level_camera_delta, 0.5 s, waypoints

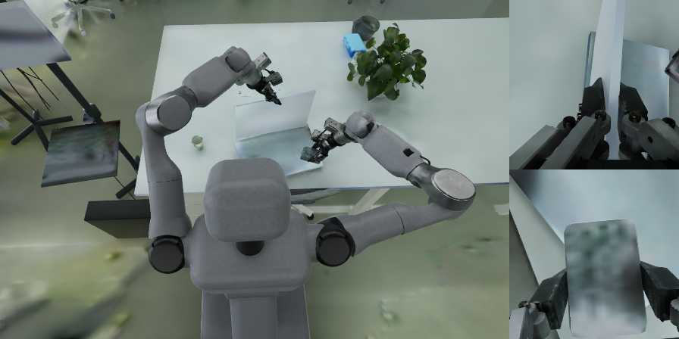R 247 1064 624, -41 90 12, 27 0 96, 60. L 103 904 781, 56 82 13, 36 -9 -93, 9. Camera 1192, 0 89 46, 100 0 0

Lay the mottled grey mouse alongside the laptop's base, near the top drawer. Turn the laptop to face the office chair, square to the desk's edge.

R500500500500500500458 L515484498501510497491
